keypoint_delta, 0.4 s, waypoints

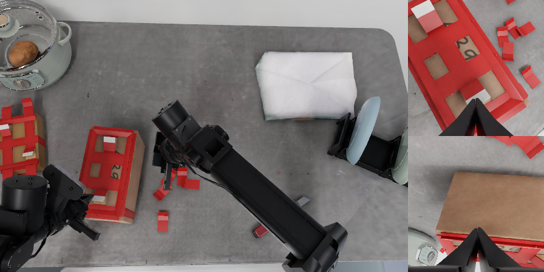R -78 705 191, -48 87 13, -9 10 -99, 0. L -214 678 81, 31 86 41, 81 -1 -58, 0. Camera 880, 5 95 32, 100 -5 0

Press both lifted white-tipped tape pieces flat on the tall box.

R423499529449458508443454509 L500500500500500500500500500
